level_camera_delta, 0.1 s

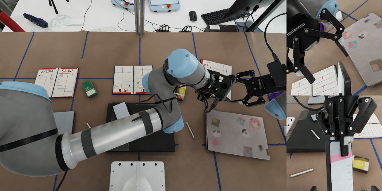R 391 501 201, -71 71 0, 1 0 100, 87. L 317 488 201, 71 71 0, -44 44 -78, 10. Camera 691, 1 94 35, 100 -1 0

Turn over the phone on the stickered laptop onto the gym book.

R500500500500500500501 L499503498545545500490
